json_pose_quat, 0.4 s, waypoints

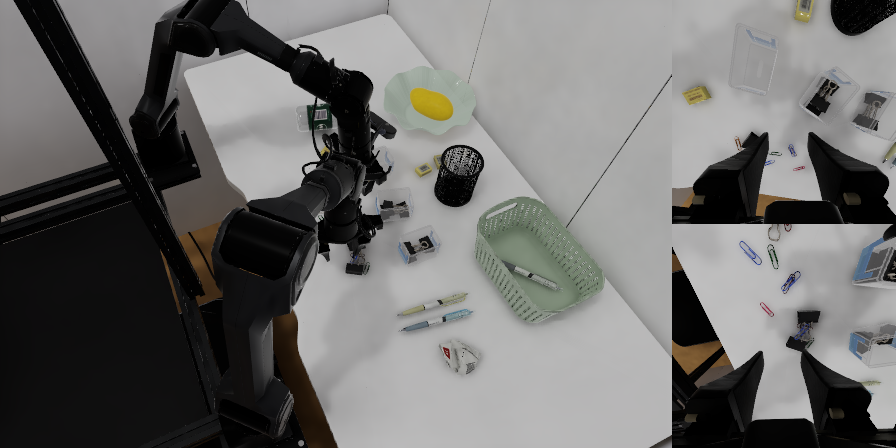R 230 -86 72, 0 0 -100, 98 -18 0, 47. L 322 36 84, 7 -5 -100, 29 -95 6, 47. Camera 38 -514 883, 21 50 -84, 92 -40 -1
{"right": {"position": [0.230, -0.086, 0.072], "rotation": [0.001, 0.768, 0.640, -0.003], "gripper": 0.047}, "left": {"position": [0.322, 0.036, 0.084], "rotation": [0.028, 0.988, 0.150, 0.029], "gripper": 0.047}}

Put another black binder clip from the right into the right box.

{"right": {"rotation": [0.001, 0.768, 0.640, -0.002]}, "left": {"position": [0.283, 0.073, 0.072], "rotation": [0.011, 0.911, 0.413, 0.005]}}
